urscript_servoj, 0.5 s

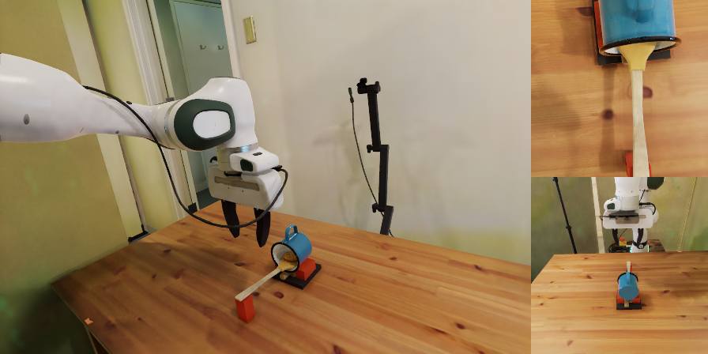R joints -14 -6 -1 -112 -1 105 37, 508 -137 194, -4 1 -100, -11 -99 0, 78. Camera 90 -547 506, 75 60 -29, 59 -80 -13
servoj([-0.2455, -0.1012, -0.0123, -1.9507, -0.0254, 1.8375, 0.6518])
rq_move(5)

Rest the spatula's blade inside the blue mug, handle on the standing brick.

servoj([-0.2462, -0.1080, -0.0136, -1.9479, -0.0255, 1.8265, 0.6477])
rq_move(1)
